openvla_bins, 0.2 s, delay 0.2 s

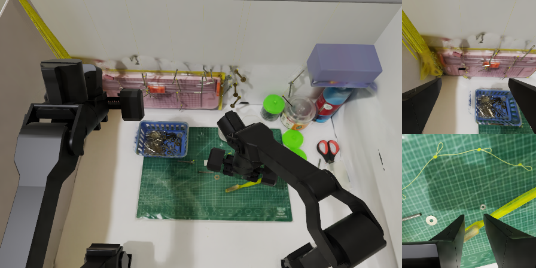R 112 120 776, 1 44 90, 96 24 -13, 23. L -210 -87 595, 0 -42 91, 100 1 0, 86. Camera 790, 0 -43 -90

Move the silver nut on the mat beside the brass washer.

127 128 128 128 128 128 68 128 128 128 128 128 128 255
